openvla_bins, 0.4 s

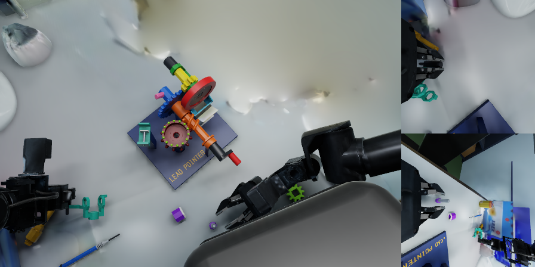R 64 204 797, -70 60 39, -57 -80 20, 32. L -337 151 824, 2 10 100, 100 -2 -2, 17. Camera 907, 0 -25 -97

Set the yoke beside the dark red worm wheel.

128 128 128 128 128 128 76 161 94 85 186 128 129 0
